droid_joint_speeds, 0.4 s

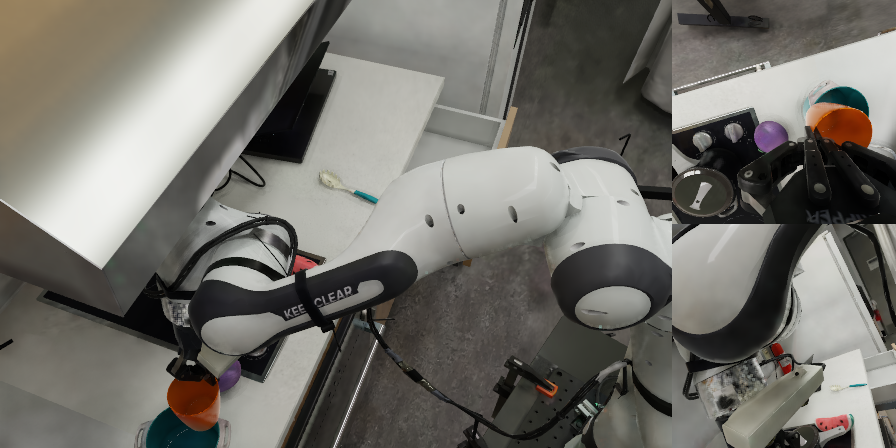R joints 24 20 7 -96 4 116 29, 550 358 353, -6 10 -99, -1 99 10, 4. Camera 113 606 1243, 40 -51 -76, -79 -62 0

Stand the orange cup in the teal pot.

[0.07, 0.10, 0.02, 0.14, -0.02, -0.03, 0.06, 1.00]
